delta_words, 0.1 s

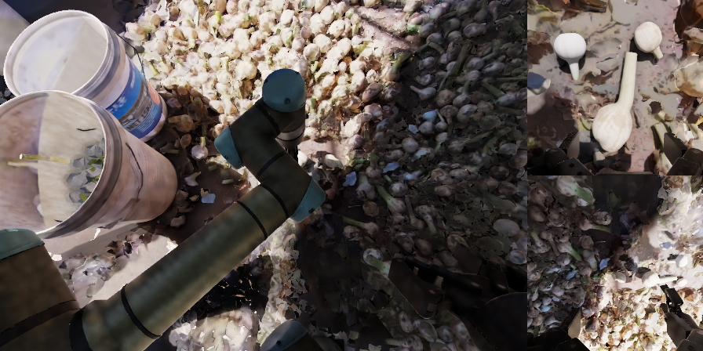R 226 326 -31, 3 87 48, -100 0 6, 88. L 75 623 235, 15 99 3, -10 -1 100, 87. Camera 747, -2 97 23, 100 2 0

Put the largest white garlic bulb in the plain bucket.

L right 25 down 33 near 7 tipnear 1 cw 4
